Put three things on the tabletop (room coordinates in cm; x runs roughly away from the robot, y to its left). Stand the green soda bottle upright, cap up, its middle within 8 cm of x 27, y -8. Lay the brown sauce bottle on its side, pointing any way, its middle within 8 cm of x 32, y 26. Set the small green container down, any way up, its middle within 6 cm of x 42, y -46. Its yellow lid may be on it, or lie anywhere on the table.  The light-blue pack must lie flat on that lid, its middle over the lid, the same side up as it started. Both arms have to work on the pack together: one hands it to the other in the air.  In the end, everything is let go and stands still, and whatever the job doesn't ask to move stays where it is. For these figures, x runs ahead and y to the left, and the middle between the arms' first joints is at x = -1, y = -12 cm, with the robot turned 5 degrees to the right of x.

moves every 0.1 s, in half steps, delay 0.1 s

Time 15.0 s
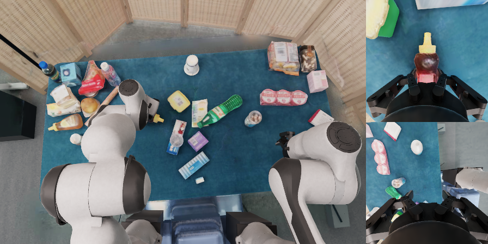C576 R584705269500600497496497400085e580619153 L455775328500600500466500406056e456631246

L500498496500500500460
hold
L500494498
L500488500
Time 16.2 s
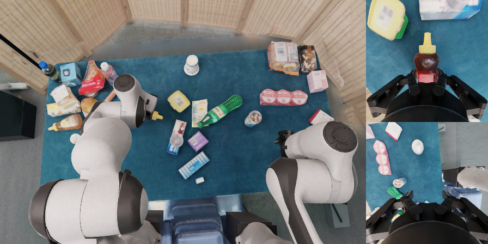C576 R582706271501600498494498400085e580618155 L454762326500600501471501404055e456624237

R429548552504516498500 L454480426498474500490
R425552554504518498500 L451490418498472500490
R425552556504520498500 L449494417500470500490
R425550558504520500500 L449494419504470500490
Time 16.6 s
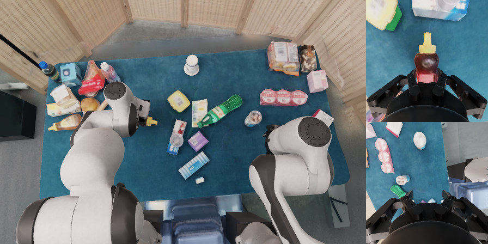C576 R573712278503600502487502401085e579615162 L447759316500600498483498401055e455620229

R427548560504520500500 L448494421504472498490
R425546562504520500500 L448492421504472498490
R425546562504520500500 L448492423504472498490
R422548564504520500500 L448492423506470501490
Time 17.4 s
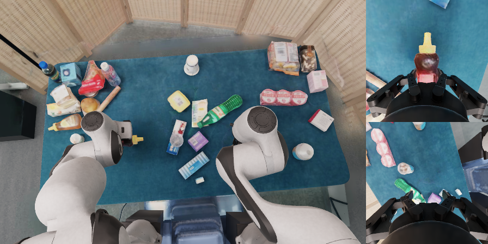C576 R552724293505600508470509405085e575611184 L431761291500600498513498401055e451614216

R434550569504520496500 L444490427506472501490
R434552569504520496500 L444490427506472502490
R434552569504518498500 L447496433504472502490
R432552571504518498500 L451504438504472502490
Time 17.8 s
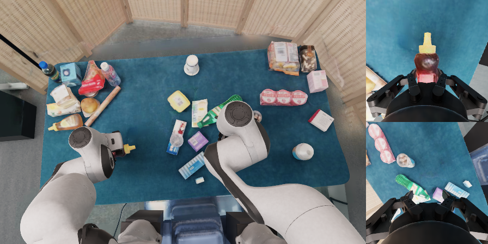C576 R542730301508599511461513409085e573611197 L423761278501600498527498404055e449613209

R430552570504518498500 L462520455506476501490
R430552570506520499500 L467534467506478502490
R426554570506520499500 L477550484504482502490
R424554568506520499500 L484564497502486500490
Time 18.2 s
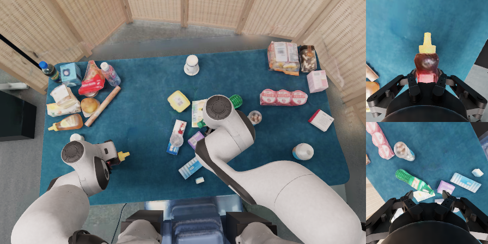C576 R533736309511599513454517413085e572614210 L419764270500600499538499407055e448612207

R422554568504518498500 L485566507502490500490
R422554568504518498500 L487564511
R426554568504520496500 L485548515
R430556566504520494500 L483534517
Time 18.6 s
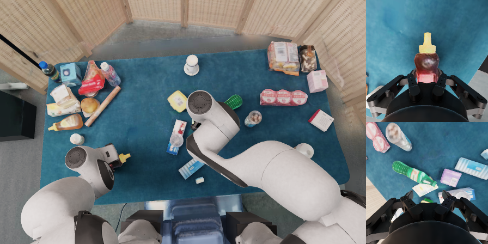C576 R522742317512598516447520418085e570619224 L419772267501600500543500410055e447614215

R432556567504520494500 L480520520
R432554567504520494500 L478512520
R432554569504520494500 L480508520
R434552569505520492500 L480506518
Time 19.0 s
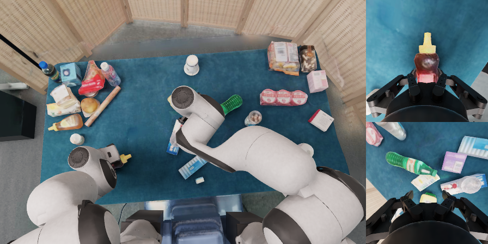C576 R512748325514597517440522423085e566626234 L419774267501600499543499410055e446616219

R451542554505514492500 L482506519
R458538551505512492500 L482506519
R464534545504512494500 L485506517
R468530544504512494500 L489506511
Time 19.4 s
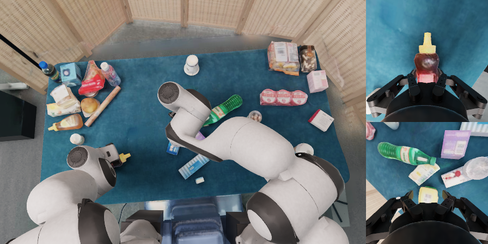C576 R504753331517597518435525428085e560634242 L418774269501600500543500410055e446616220

R475526536502510494500 L494506505
R477524530502508494500
R482522527502508494500
R484520525502508494500
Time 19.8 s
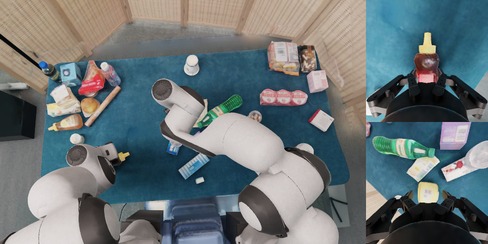C576 R500756335518597519432526431085e557638245 L417775270500600500542500409055e445617222

R486518523502506494500
R486518523502506494500
R486516521502506494500e469528509
R488516521503506492500e467526507
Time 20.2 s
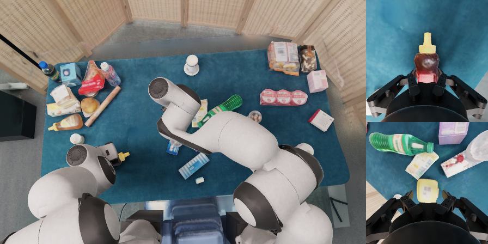C576 R497758338518596519431526433085e555641247 L417775270500600500542500409055e445617222

R491514515502506494500
R491512507500506496500
R496510504
R500510504
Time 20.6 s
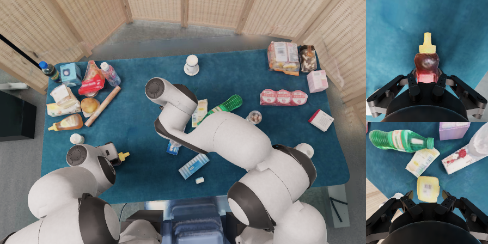C576 R496758339520596521431529434085e552643247 L417775270500600500542500409055e445617222

R500508502
R500508502
R498508502
R498506502
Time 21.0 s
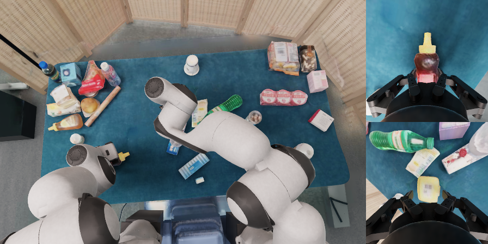C576 R496759340521596520430529435085e552643247 L417775270500600500542500409055e445617222

R498504500
hold
hold
hold
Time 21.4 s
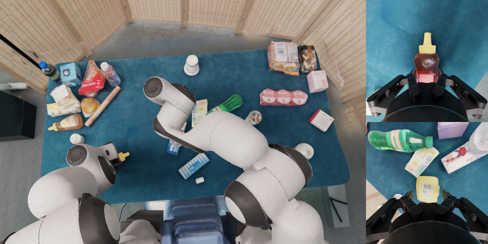C576 R496760340521596519430529435085e551644248 L417775270500600500542500409055e445617222

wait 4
R502506500 L502498498500500500529
R502512502 L500498498500500500529
R504528504 L500490500500500500529
R501542506500502500500 L500484502500500500521
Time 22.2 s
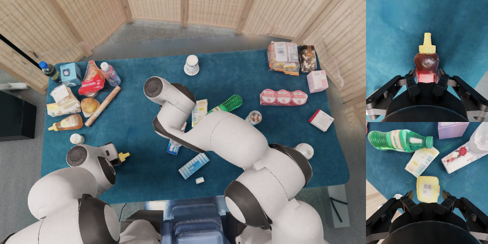C576 R496760340522596519430529435085e551645248 L417775270500600501542500409068e446617221

R503550510 L500464500498498500512
R501550514 L500448498
R502538520e483524509 L504432498494488503500
R506526525e486518505 L506420499492478505500
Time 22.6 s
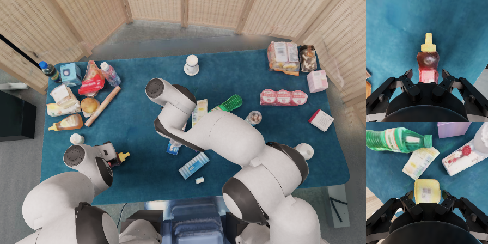C576 R498766340523596517429529436085e550647250 L416771270500600501542501409085e446615216

R506516527 L508418501489466507500
R504510522 L506426502489460509500
R500508520502496504500 L502442504489464509500
R500512518502494504500 L498454506489468511500
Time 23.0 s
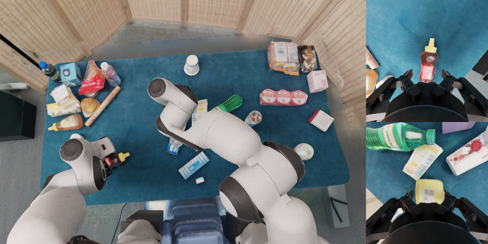C576 R500768342524595518428530437085e549649250 L417760271497600498554500416085e448612203

R501516516502494504500 L494464505489470511500
R501518514502494504500 L492472505489474511500
R501516514500494504500 L490476505489478509500
R501518514499494506500 L488480505489480509500
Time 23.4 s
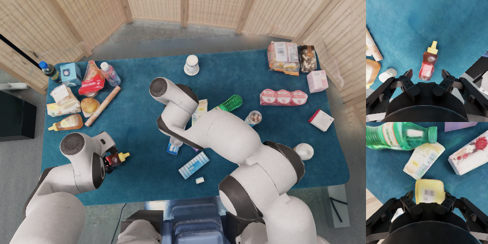C576 R501769343524595518428530437085e549649251 L418754272495600495565499424085e449611197

R501518516497494508500e499514508 L488480505489482509500
R497514514489494517500e515512515 L486486503491486507500
R495510512482496525500 L488490501491490507500
R493504509477496530500 L486496499494494505500
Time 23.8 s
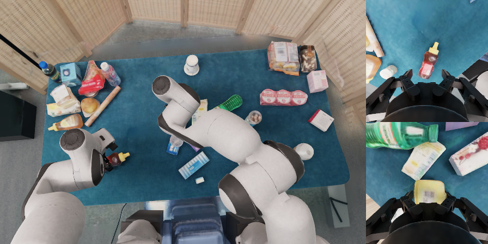C576 R501771343520597515427525436085e550650252 L418752273495600493570499428085e450611196

R491498509475496536500 L488498497494494505500
R491496507477494532500 L488498499494496505500
R494496505482494525500 L488498499494496505500
R492500503489494515500 L490498501496496506500
